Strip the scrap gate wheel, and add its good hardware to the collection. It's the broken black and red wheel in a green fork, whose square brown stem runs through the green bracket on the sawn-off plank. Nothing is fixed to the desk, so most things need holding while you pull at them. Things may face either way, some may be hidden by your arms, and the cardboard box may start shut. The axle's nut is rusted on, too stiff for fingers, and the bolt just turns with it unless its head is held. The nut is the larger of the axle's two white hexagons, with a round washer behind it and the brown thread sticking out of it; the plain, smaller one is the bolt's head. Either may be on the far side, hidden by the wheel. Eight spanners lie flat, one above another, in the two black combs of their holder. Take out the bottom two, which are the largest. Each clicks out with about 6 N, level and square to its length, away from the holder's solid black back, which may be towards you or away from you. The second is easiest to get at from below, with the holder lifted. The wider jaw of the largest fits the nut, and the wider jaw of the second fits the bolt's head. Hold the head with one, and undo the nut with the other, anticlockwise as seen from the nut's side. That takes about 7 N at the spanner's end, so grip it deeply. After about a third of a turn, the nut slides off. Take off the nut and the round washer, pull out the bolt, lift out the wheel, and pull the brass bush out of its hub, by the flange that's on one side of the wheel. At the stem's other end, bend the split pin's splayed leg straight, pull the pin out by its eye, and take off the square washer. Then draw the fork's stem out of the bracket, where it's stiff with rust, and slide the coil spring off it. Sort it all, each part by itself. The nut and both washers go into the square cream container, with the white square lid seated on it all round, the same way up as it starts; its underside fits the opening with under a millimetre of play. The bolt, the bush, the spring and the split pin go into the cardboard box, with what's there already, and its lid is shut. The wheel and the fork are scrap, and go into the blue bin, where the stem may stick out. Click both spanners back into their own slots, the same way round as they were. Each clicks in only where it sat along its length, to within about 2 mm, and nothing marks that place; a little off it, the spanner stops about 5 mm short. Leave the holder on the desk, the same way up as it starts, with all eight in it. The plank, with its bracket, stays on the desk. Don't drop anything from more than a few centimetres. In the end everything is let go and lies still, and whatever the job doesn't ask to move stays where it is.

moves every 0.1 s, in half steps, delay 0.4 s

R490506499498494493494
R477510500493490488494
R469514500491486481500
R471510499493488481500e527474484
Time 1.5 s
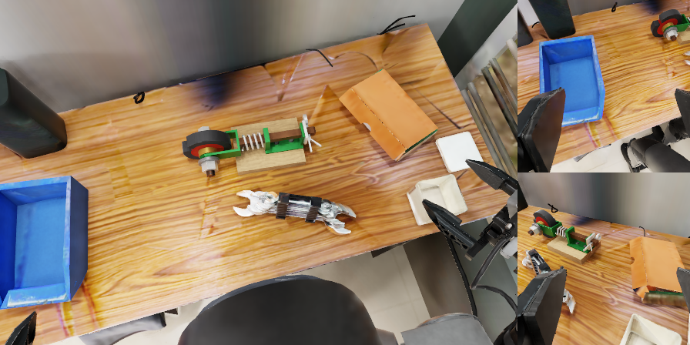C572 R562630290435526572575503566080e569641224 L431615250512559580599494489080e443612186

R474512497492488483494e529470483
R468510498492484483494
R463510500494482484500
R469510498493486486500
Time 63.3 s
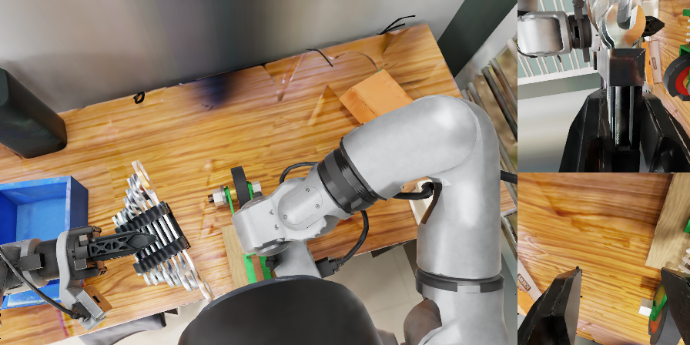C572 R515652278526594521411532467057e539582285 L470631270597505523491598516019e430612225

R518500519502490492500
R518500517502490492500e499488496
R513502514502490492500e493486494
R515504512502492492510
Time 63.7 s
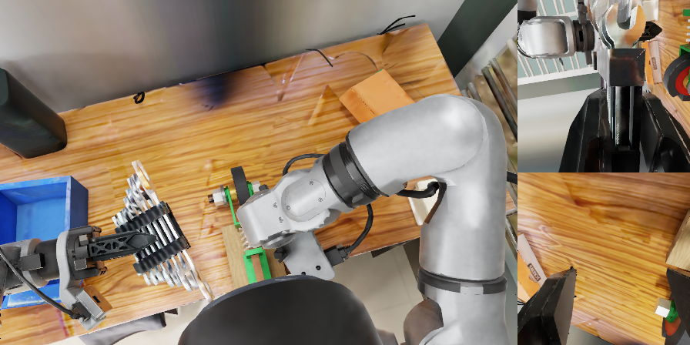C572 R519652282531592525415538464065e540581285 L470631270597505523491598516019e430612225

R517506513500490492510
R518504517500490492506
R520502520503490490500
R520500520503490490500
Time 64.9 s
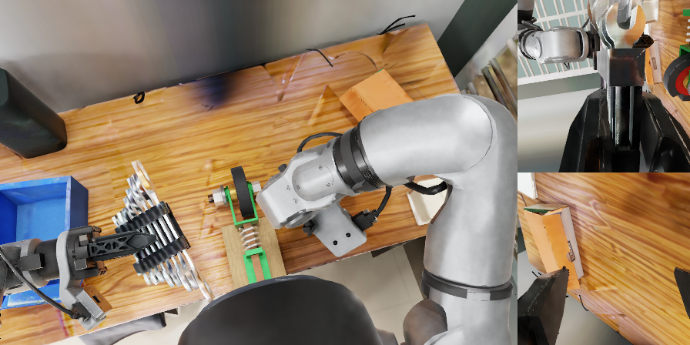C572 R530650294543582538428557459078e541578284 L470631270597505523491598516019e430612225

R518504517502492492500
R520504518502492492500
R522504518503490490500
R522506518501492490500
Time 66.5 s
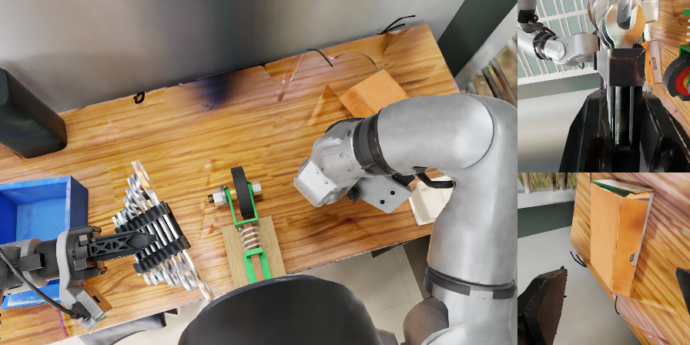C572 R547648311555562556454579458079e545581285 L470631270597505523491598517019e430612225

R512516509500494494500e512522507
R510516509497494495500e513522506
R505512505
R495512503
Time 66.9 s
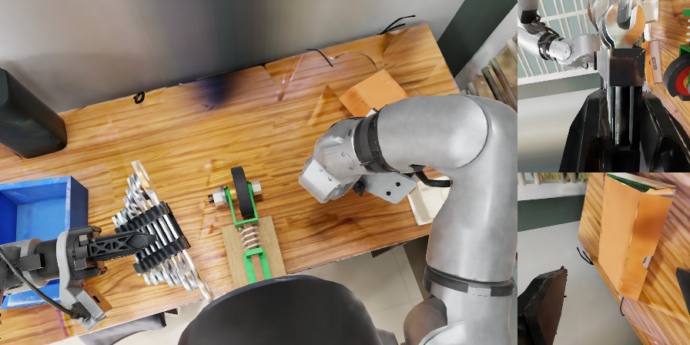C572 R549648314556557560460582459079e545582285 L470631270597505523491598517019e430612225

R497518495
R496522493
R493522494
R493522496
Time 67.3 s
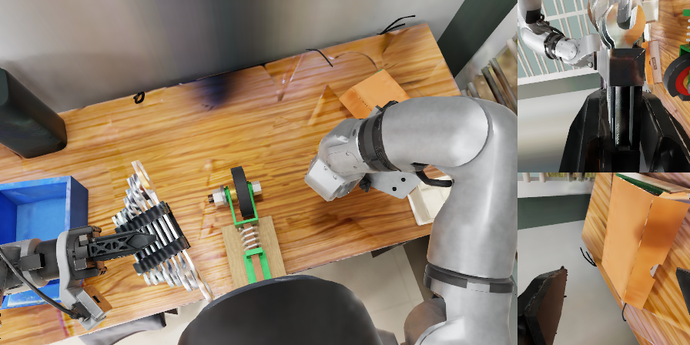C572 R552649317556555562464584459079e546585286 L470631270597505523491598517019e430612225

R493520496
R493522494
R493522494
R493522494
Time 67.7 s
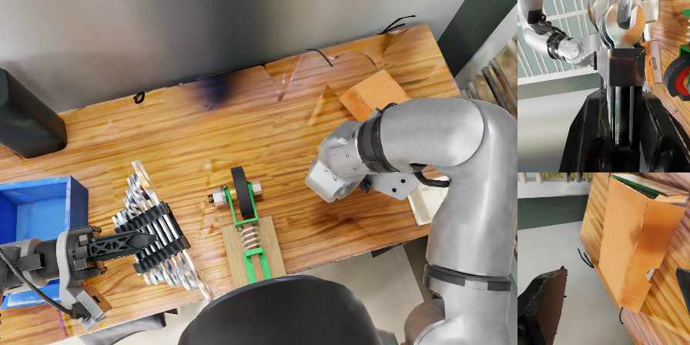C572 R552651316557555562464584459079e546586287 L470631270597505523491598517019e430612225

R493522494
R493522494
R493522494
R493520494
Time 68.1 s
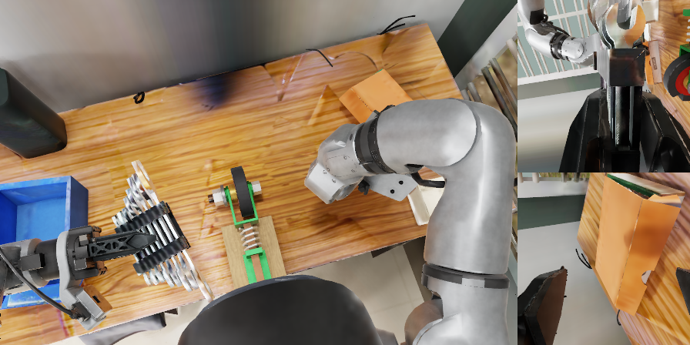C572 R552653317557554562464584459079e546588287 L470631270597505523491598517019e430612225

R493516494
R495514495e506512502
R496512493e506510502
R494510492
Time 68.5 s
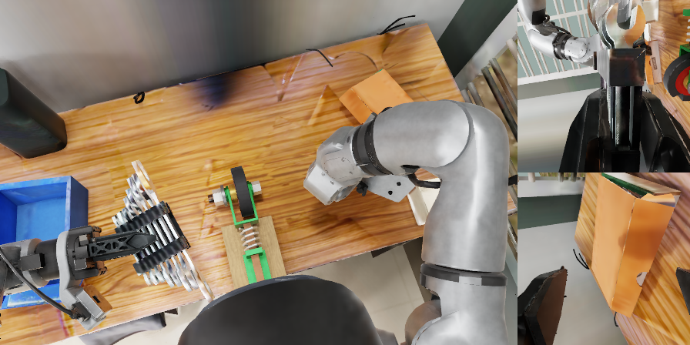C572 R552655317556554562464584459079e546589287 L470631270597505523491598517019e430612225

R493508494
R496508493
R496510493
R496510493
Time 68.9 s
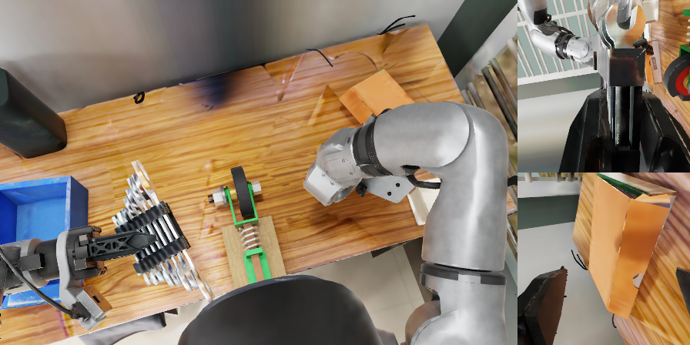C572 R552656317556555562464584459079e546591288 L470631270597505523491598517019e430612225

R496510493
R496510493
R496510493
R496510493
R496510493
R496510493
R496508493
R497506495
R497504497
R497504497
R499502498
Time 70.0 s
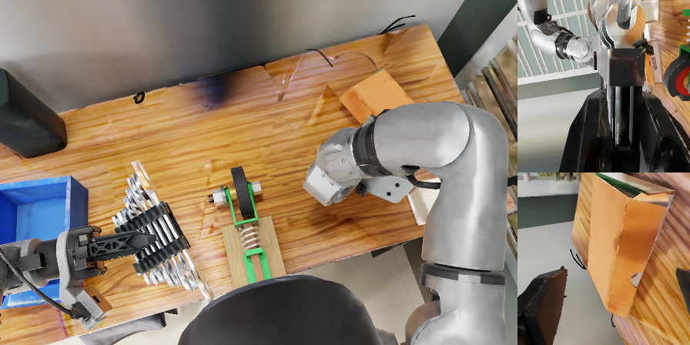C572 R551656316556555562463583458079e546591288 L470631270597505523491598517019e430612225

R499502498
R499502498
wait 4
R505508505
R511516513
R517518521
R522514527
R526510528
R519504522
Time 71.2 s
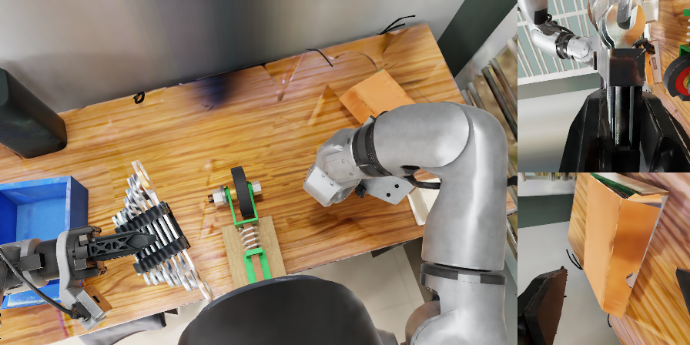C572 R551658316555557561463582457079e546591288 L470631270597505523491598517019e430612225

R521500520e519512499
R525498523e521512499
R517496521
R506492518
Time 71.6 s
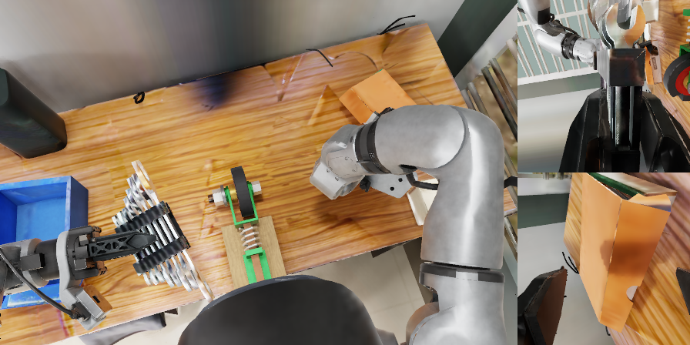C572 R554661319554557561463582456079e547593288 L470631270597505523491598517019e430612225

R506486508
R507476506
R503464505
R501460502
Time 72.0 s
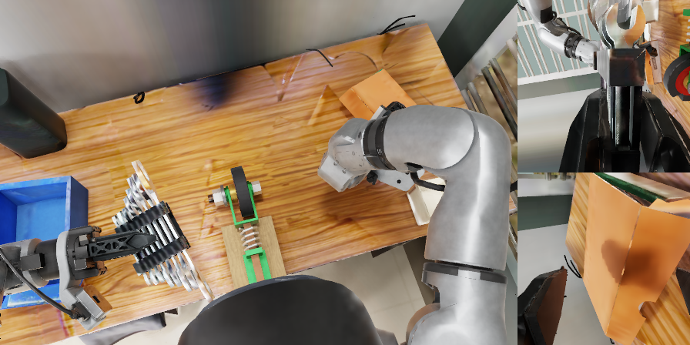C572 R557661322555557561463582456079e549595288 L470631270597505523491598517019e430612225

R509446506
R516436510
R536426522e539460479
R554426531e544466476
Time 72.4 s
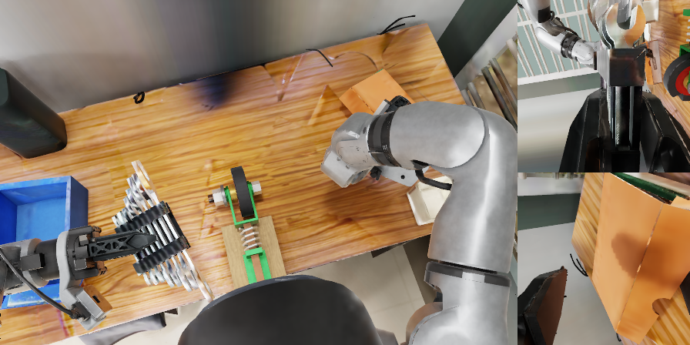C572 R557657323555557562464582457079e551592287 L470631270597505523491598517019e430612225

R551444534
R534460534
R528478528
R528478528
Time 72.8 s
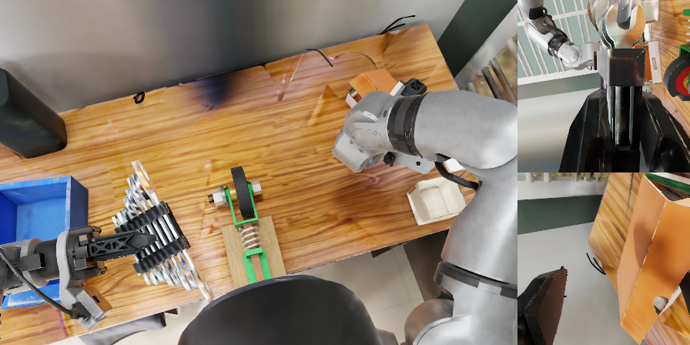C572 R561647325555558560462582457079e554585285 L470631270597505523491598517019e430612225

R532478527506502500500
R532480527505502497500
R523482521505502497500
R523488521
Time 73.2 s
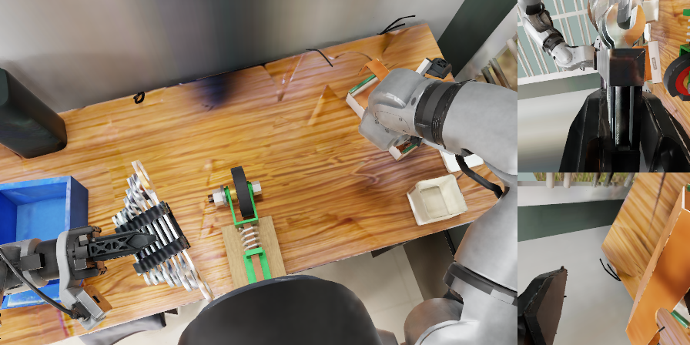C572 R567642329555558560463581455079e559583282 L470631270597505523491598517019e430612225

R525494521
R532494527
R533498525
R531498523
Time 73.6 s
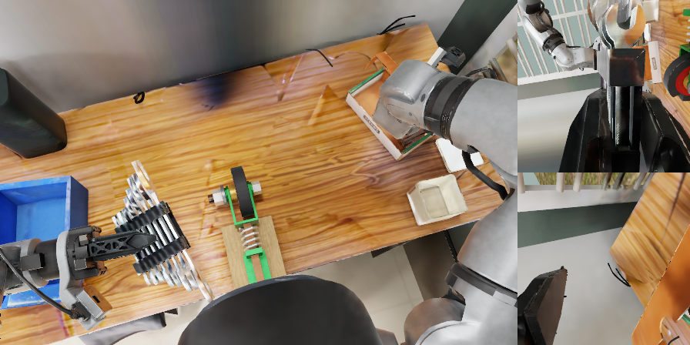C572 R571640332555558560463582456079e560583282 L470631270597505523491598517019e430612225

R527498522
R526496519
R526494519
R519494515
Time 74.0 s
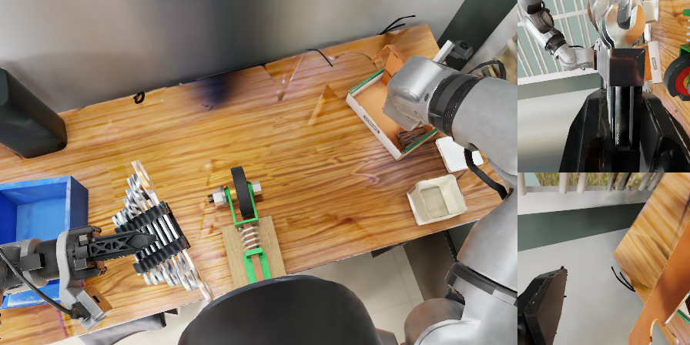C572 R575641335555558561463582456079e560583282 L470631270597505523491598517019e430612225

R517496513
R515498512
R517500513e508514502
R515500514e508514502
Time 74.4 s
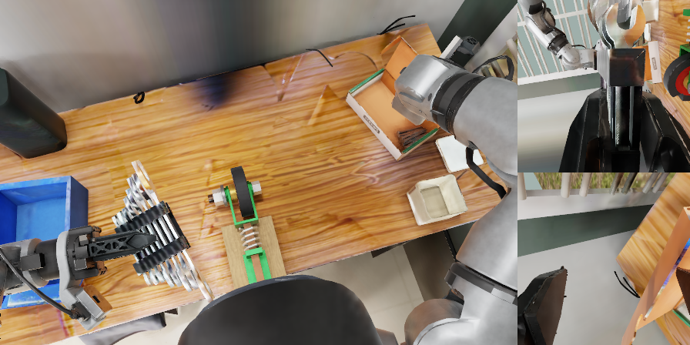C572 R578641337555558560463582456079e561584282 L470631270597505523491598517019e430612225

R512496516
R512492516
R513494514
R511496513
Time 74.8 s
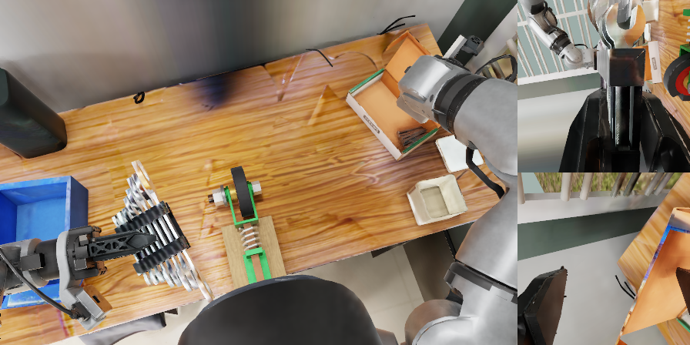C572 R580643338555558560463582456079e561586283 L470631270597505523491598517019e430612225

R511498513
R511498511
R513498512
R515498512
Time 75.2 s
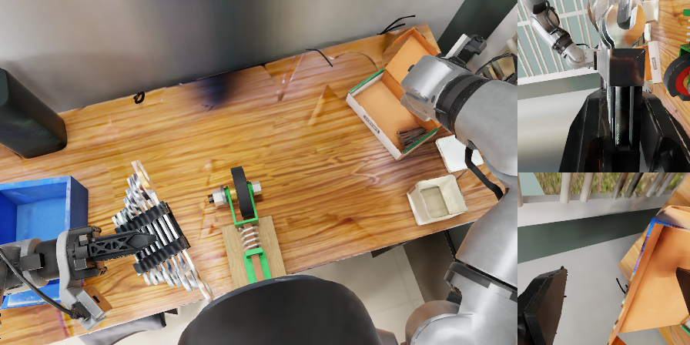C572 R581643340555558560463582456079e562587283 L470631270597505523491598517019e430612225

R515498512
R515496512
R512494509
R510494509
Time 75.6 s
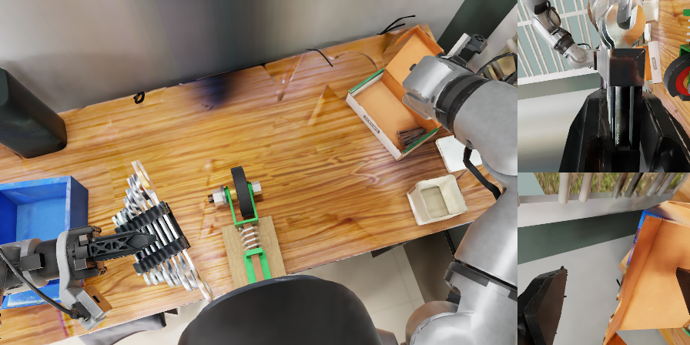C572 R582644341555558560462582456079e561588283 L470631270597505523491598517019e430612225

R507494506
R507492506
R507492506
R507492506
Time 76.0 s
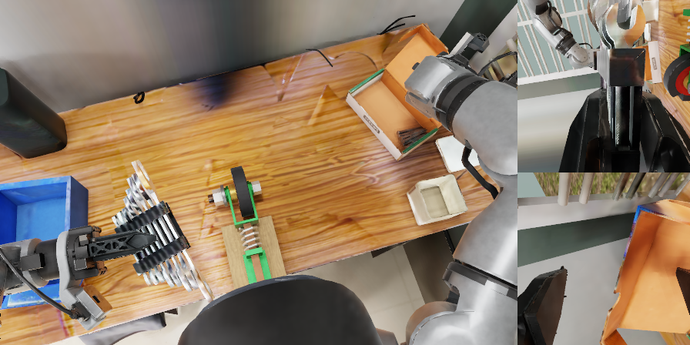C572 R583645341555558561462582456079e561589283 L470631270597505523491598517019e430612225

R507492506
R507492506
R507492506
R507494504
R503496503
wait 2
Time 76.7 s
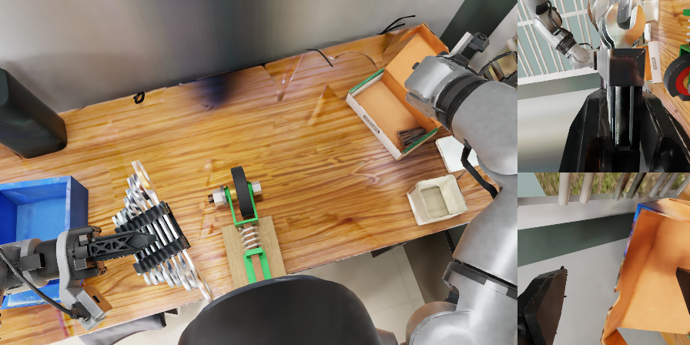C572 R584645342555557561463582457079e561589283 L470631270597505523491598517019e430612225

hold
hold
R493492494
R487486486
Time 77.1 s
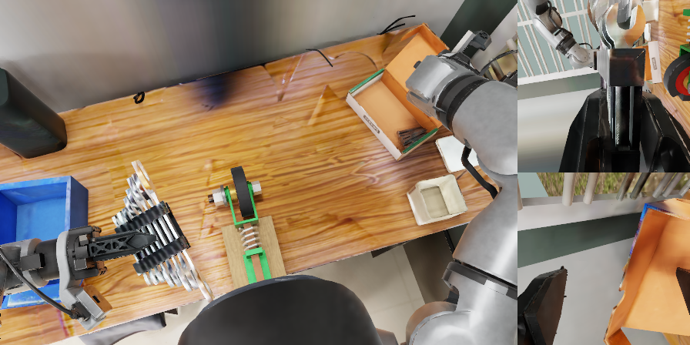C572 R584644342555556561463583457079e561589283 L470631270597505523491598517019e430612225

R481482478
R480484474
R476484475
R476484475
R480488480
R481488478498500506500
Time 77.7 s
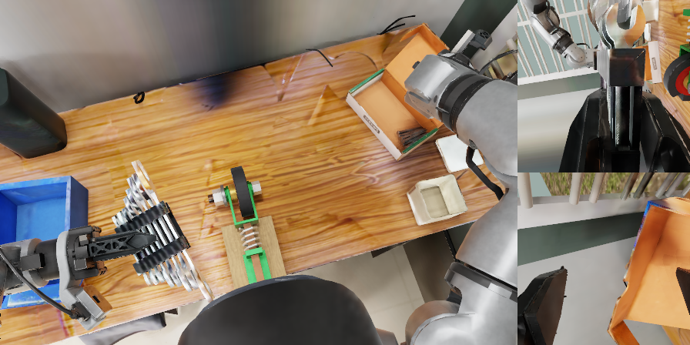C572 R583641340556555562464583458079e562587282 L470631270597505523491598517019e430612225

R477488477498500506500
R473486476498500508500
R469488475496498507500
R472486474496498507500
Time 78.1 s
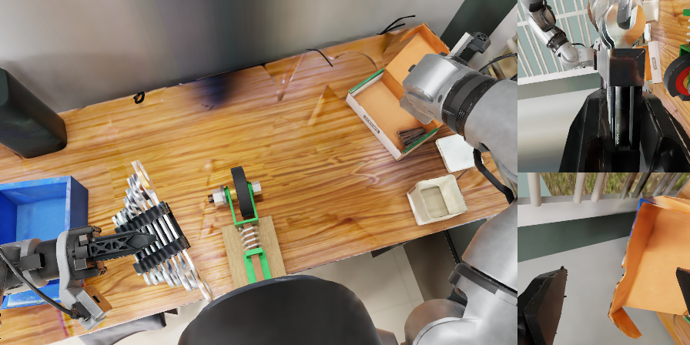C572 R580638337556555562464583458079e563584281 L470631270597505523491598517019e430612225

R475488477496498507500
R473494476494498515496
R469498475493496525500
R464500472492494531500
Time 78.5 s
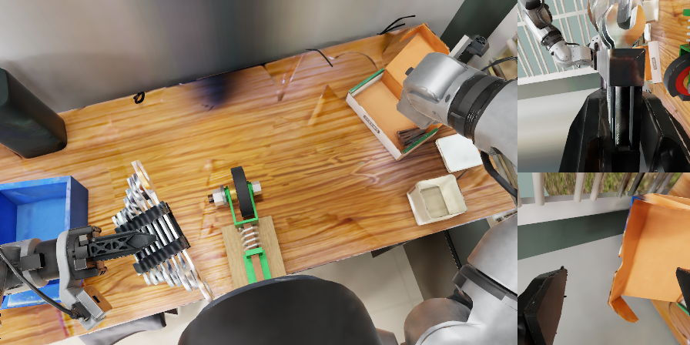C572 R577636334555557561462582458079e565582279 L470631270597505523491598517019e430612225

R470502480494494523500
R468504481491494525495
R466504479490494530495
R465500476491492533500
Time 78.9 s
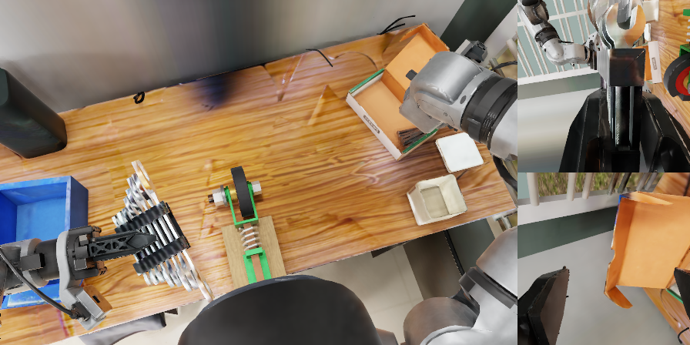C572 R574634330550563560455578456076e567580276 L470631270597505523491598517019e430612225

R465500476492490531495
R461500477491490533500
R462498479494492531500
R463496478494492531495
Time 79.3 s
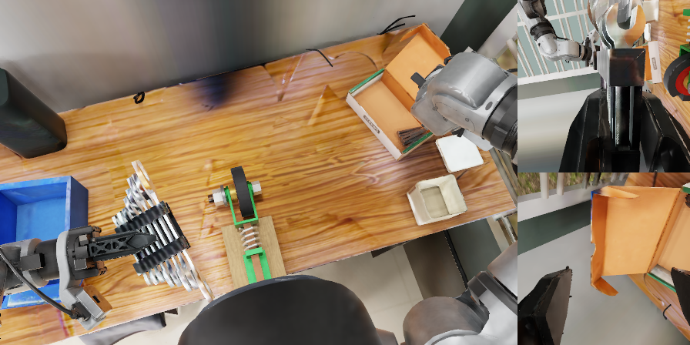C572 R571635326538572557444568452072e571579273 L470631270597505523491598517019e430612225

R461496477493490533500
R462496479494490531500
R462496479494490531495
R460496479493490533500
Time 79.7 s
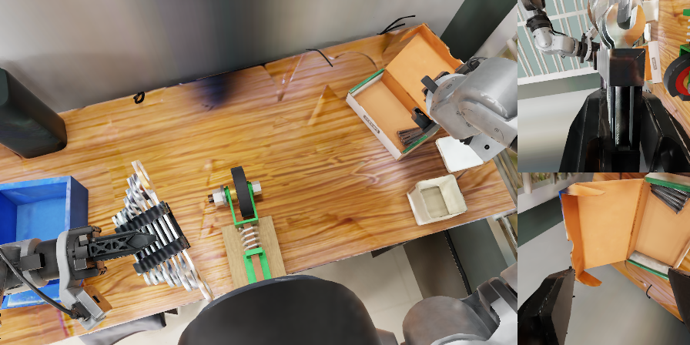C572 R567635322523581554433554448067e575579268 L470631270597505523491598517019e430612225

R462494479495490534500
R460494479495490534500
R459492477495490534500
R460492479494490531500
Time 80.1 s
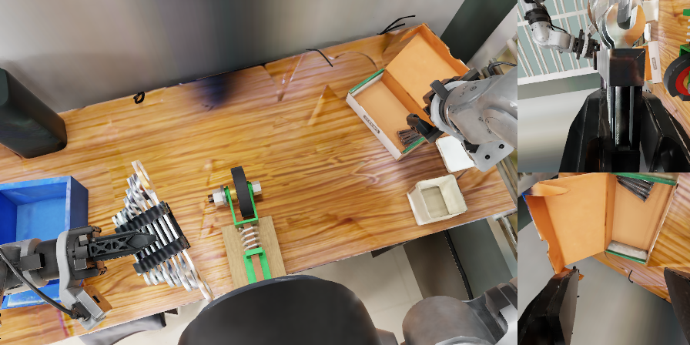C572 R563636318506586550426538445060e579580264 L470631270597505523491598517019e430612225

R460492479494490531500
R460490479495490534500
R463490478495492534500
R463492478495490534500
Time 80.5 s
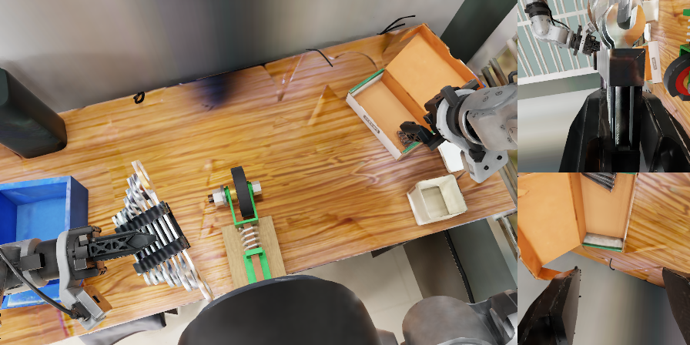C572 R559636314488588547421520442059e582583260 L470631270597505523491598517019e430612225

R461492475493490533500
R464494474492490531500
R464496472490490530500
R462496471487490532500
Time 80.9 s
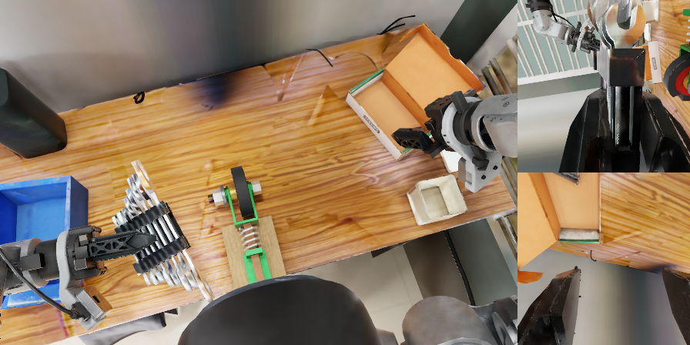C572 R555636311471586543420503440059e584585256 L470631270597505523491598517019e430612225

R463496469485490531500
R463494469483490531500 L504500501
R465494470483492531500 L510500503
R465494470482492530500 L515500504
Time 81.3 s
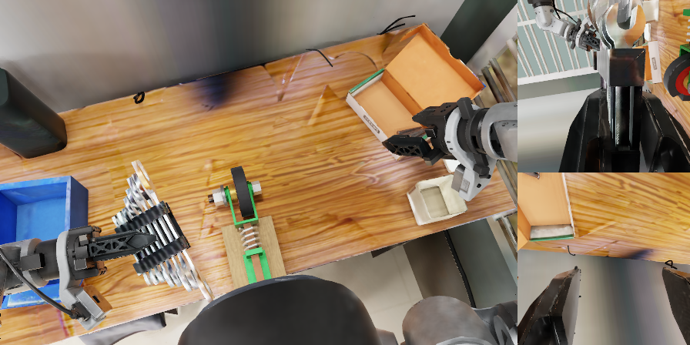C572 R550636307455581538423487437059e586586253 L470631270597505523491598517019e430612225

R468492473483492526500 L526498505
R469492475484492523500 L531500506
R471492478484490521500 L537500508
R471494478482490520500 L537498510
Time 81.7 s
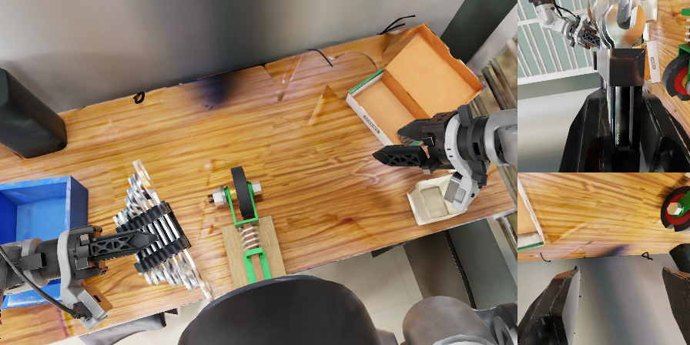C572 R546636302441576528430469436059e586587253 L470631270597506524490598516019e430612225

R476494483488494515500 L529498508
R476492483487494517500 L529498508
R474490481485492519500 L531498508
R473492478483492518500 L537498508
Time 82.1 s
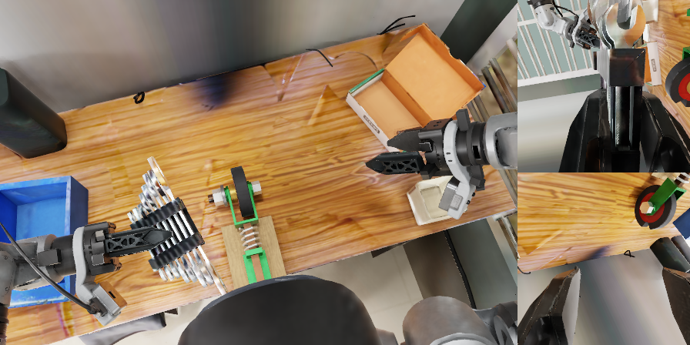C572 R542636299432571519436455437059e586587254 L475632272597507523490598516019e430613226

R471492478483492518500 L537498508
R476492481487494517500 L529498506
R476492481487494517500 L529498506501502496490
R476490481485494519500 L533498507
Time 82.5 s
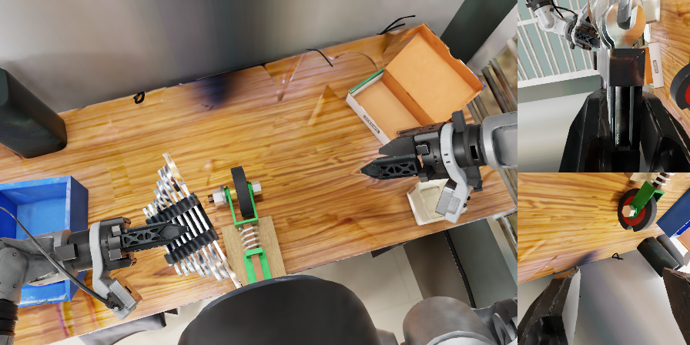C572 R540636296426566511442446439059e585586255 L480632273597507524489598517019e430615226

R473490478482492520500 L539496508
R472490480482492520500 L539496508
R477490484487494517500 L531496506
R476490483487494517500 L531496506
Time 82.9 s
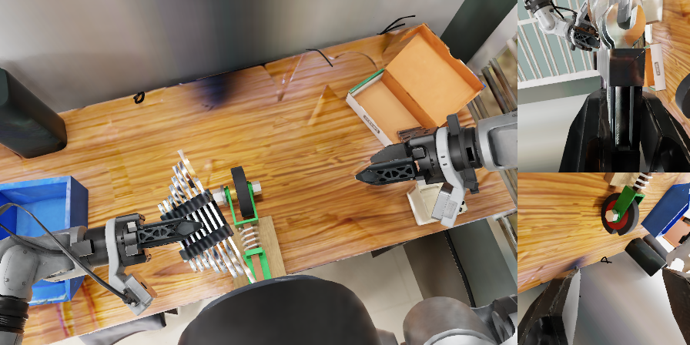C572 R537636293421561504448437442059e584585257 L484632274597506523490598517019e431616228

R474490481485494519500 L533496507
R471490478482492522500 L539494508
R473490478482494522500e496512515 L539494508
R471488478479492523500e495514517 L528496505
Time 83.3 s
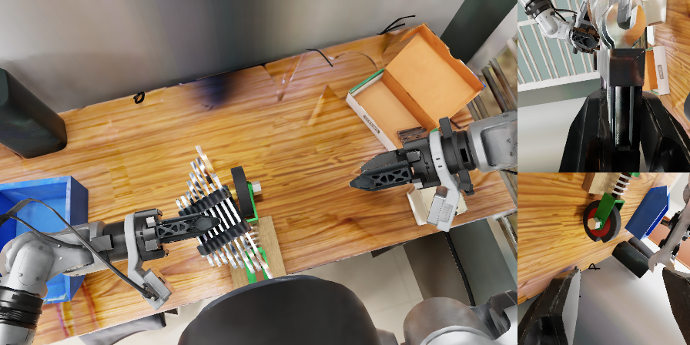C572 R534635290417555496456429446059e583585260 L489633276597506523490598517019e432618229

R464480480483490526500 L516496502
R459472483486488529500 L509494498
R470478488487494524500 L509494498
R476482487487496519500 L509494498
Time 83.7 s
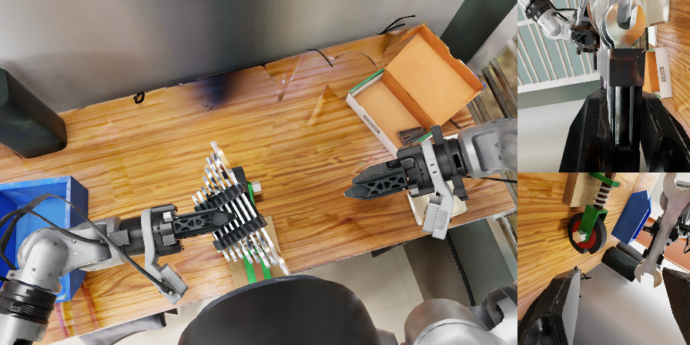C572 R532637286413547487463419454059e582585263 L494633277597506523490598517019e433620231

R479486486487496519500 L507494498
R478488482485496519500 L507494498
R479488484485498519500 L507494498
R481486487485498517500 L507494498
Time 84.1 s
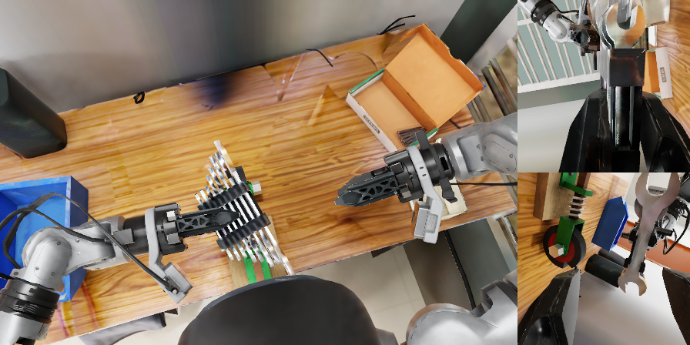C572 R527635283409536477475412459059e580587266 L495633278597506524490598517019e433620231

R484488490488498513500 L509494498
R484490490490498514500 L509494498
R486490490490498514500 L507494498
R484490490488498513500 L504496499
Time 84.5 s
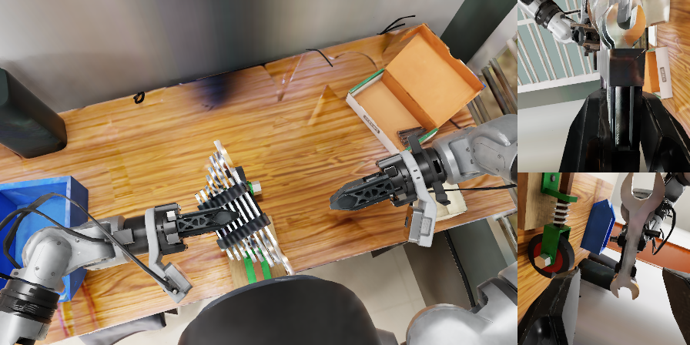C572 R525635281408527473483408465059e579588268 L495633278597506524490598517019e433620231

R486488490488500513500 L504496499
R486490492488500513500 L504496499
R486490492491500512500 L504496499
R486490490491498512500 L504496499
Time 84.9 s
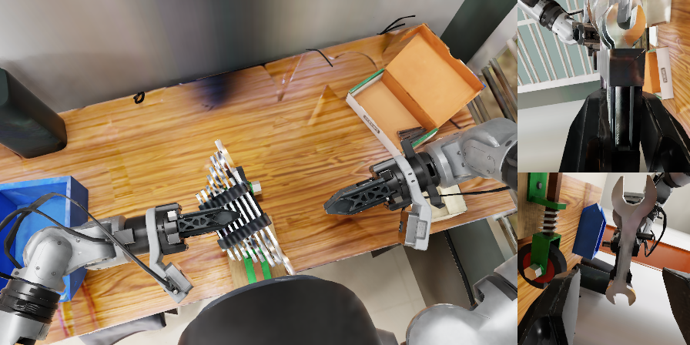C572 R523634279407521469488406469059e578589270 L495633278597506523490598517019e433620231

R488488493489500511500 L504496499
R486488490488498513500 L504496499
R486488490488500513500 L504498499
R488490491488500513500
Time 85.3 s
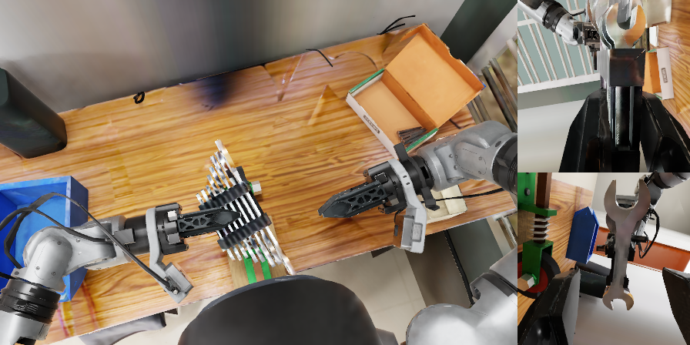C572 R522634278407516467493404473059e577590272 L495632278597506523490598517019e433620231

R488490491489500511500
R488490493491500510500e502516501
R490490497494502509500e505512497
R492486500496500507500
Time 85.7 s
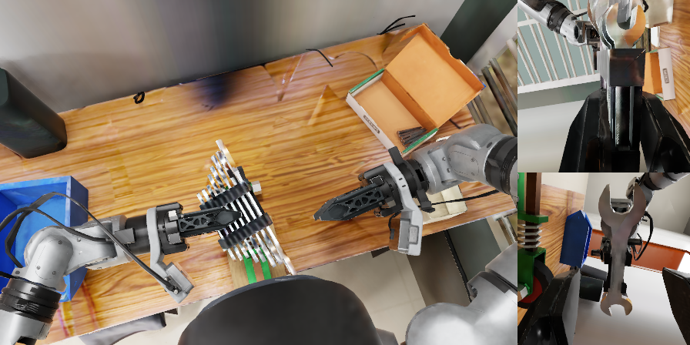C572 R521634276407511464497403478059e577592273 L496632278597505523491598517019e433621232

R494486500
R496490499
R494488498
R494488498
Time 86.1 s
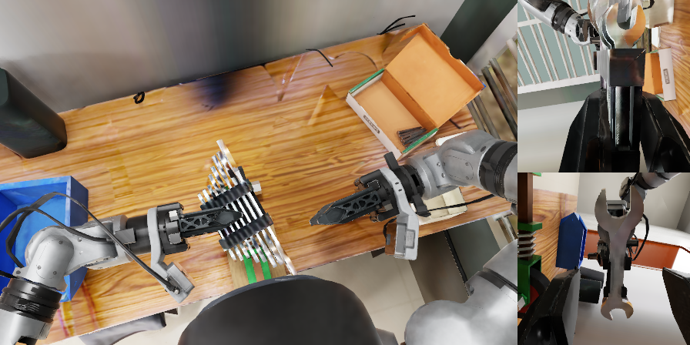C572 R520634275407506464500402482059e577594273 L496632277597505523491598517019e433621232

R494488498
R494488498
R494488498
R494488498
R494488498
R494490498
R496492501
R498496499
